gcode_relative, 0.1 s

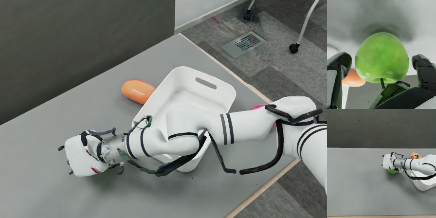R 496 -65 43, 34 -53 -78, 82 57 -3, 91, tips 34 10 154, 32 130 163, 8 64 88, -10 70 89, -30 71 85. Camera 161 222 766, 28 -54 -79, -88 -47 0

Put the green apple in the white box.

G91 G1 X-0.3 Y0.4 Z-0.3 A0.0 B0.0 C0.0 S49.1
M100 (thumb) -0.2 1.4 0.2
